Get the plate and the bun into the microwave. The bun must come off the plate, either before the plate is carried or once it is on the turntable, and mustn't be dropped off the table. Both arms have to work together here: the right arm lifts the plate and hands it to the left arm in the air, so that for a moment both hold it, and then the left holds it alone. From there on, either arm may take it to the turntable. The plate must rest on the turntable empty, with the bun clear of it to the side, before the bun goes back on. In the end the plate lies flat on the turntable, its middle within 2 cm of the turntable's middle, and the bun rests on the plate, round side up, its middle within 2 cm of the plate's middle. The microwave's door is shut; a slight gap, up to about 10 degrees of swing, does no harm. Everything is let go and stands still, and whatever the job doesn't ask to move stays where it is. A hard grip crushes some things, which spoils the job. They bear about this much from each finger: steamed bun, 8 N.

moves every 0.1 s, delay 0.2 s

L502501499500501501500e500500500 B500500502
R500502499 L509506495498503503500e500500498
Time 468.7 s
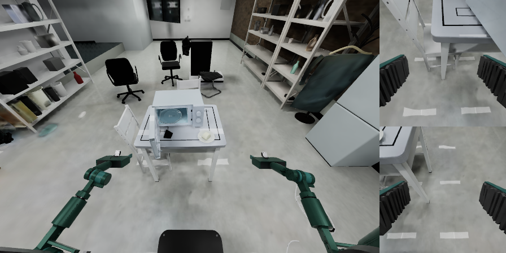C542 R614693381500566575600501499080e615645254 L385691385503564576600497498080e379645257 E500543

R500502499 L517509491497506507500e499500498
R500502498 L524512487496509511500e498500497
R500501498 L528515482495512514500e497499497
L532515478495514517500e497499496
L535516474495515520500e497499496
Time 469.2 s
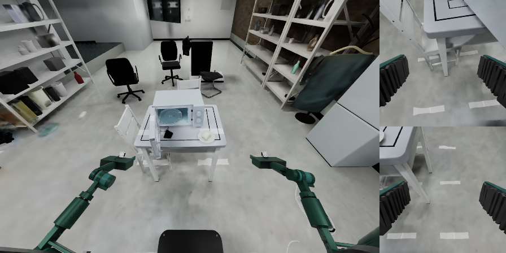C542 R614692381501566575600501498080e615645254 L393693382503568574599509488080e378644256 E500543

L537515471496516522500e497499496
L538513467498518523500e496499495
L539511464499519524500e496499493
L540508461501520524500e498499494
L541503459503521524500e497499493
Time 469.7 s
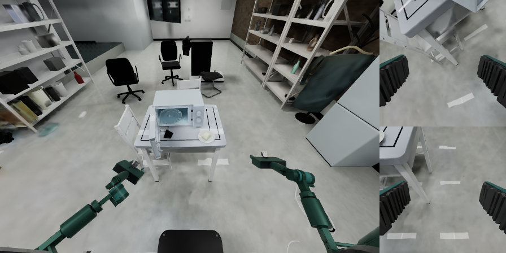C542 R614692381500566575600501499080e615645254 L411699368496572570580544459080e377644255 E500543

L542500455505520523500e498499492
L543496453508520521500e499499492
L544493451509521519500e498499491
L543489448510521516500e498499491
L543486445511520513500e498499491
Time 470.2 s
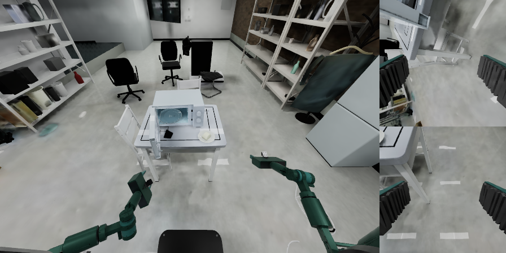C542 R614692381500566575600501499080e615645254 L432698345494561579536575444080e376643252 E500543

L541485444511519510500e499499491
L538484444511518508500e500499491
L533484446510516506500e500499491
L528484449508514503500e500499491
L523486454507512501500e499499493
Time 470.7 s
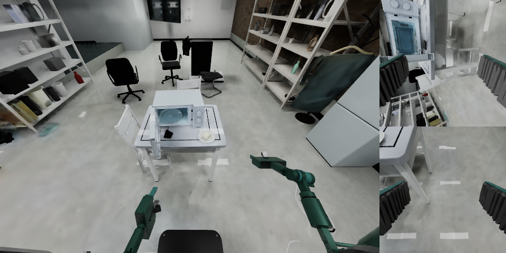C542 R614692381500566575600501499080e615645254 L452690318512544589501590456080e375643248 E500543

L518488461506510501500e500500494
L513491471504508500500e500500495
L508495482502505500500e500500496
L504499491e501500498
L502501495
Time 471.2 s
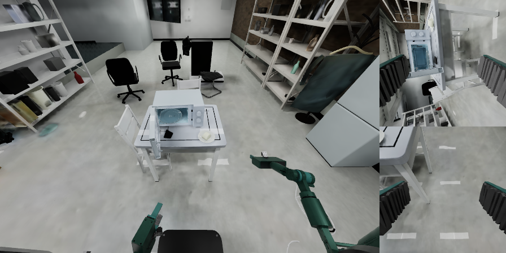C542 R614692381500566575600501499080e615645254 L461683300527534590492594467080e374642246 E500543

L502501497
L502501497
L502502497
L501502497
L501501498
hold
B504497501
B508494501
B512491501
B515489501
B516488502
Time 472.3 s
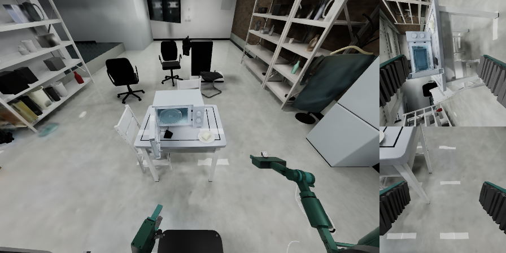C543 R617688380499566575600501500080e620641252 L465679294526534590492594467080e379638240 E500543

B516488502
B516489502
B516489501
B516489501
B516489502
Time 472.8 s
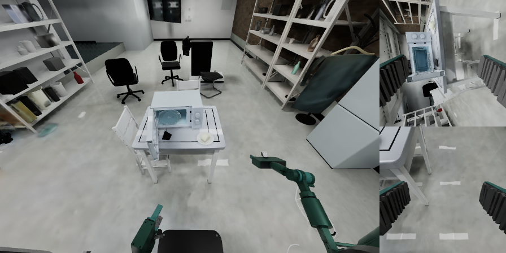C543 R616691377501566575600501498080e616644250 L463682295528534590491594467080e375641243 E500543

B516488502
B516488502
B516488502
B516488502
B516489501
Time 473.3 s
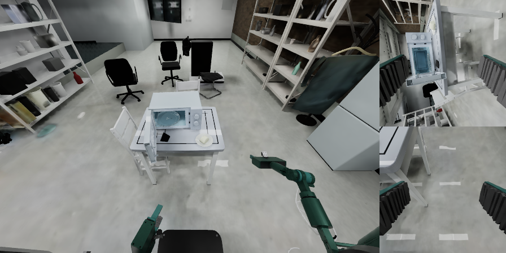C543 R611689380500566575600501500080e614641252 L459680295527534590492594467080e373639241 E500543

B516489501
B516489502
B516488502
B516488502
B516488501
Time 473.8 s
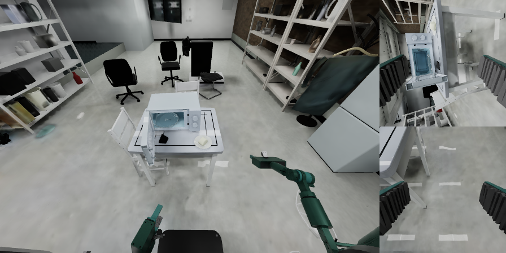C544 R617695377499566575600501500080e620648249 L465686291526534590492594467080e379645237 E500543

B516488501
B515489502
B515489502
B516489502
B516488502
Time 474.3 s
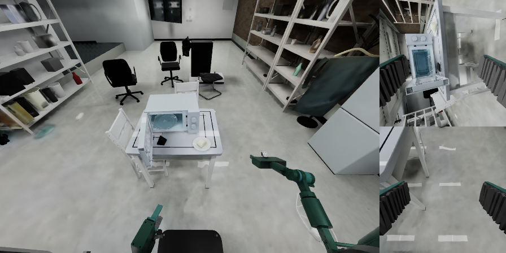C543 R617690382499566575600501501080e620643255 L465681296526534591492594467080e380640241 E500543

B516488502
B516488501
B516488501
B516489502
B516489502
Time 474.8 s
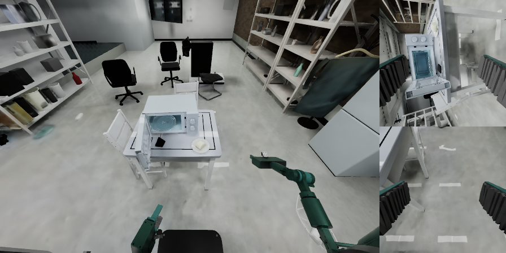C543 R614692379500566575600501499080e616645251 L462683294527534590492594467080e375642241 E500543

B516489502
B516488501
B516488502
B516488502
B516488502
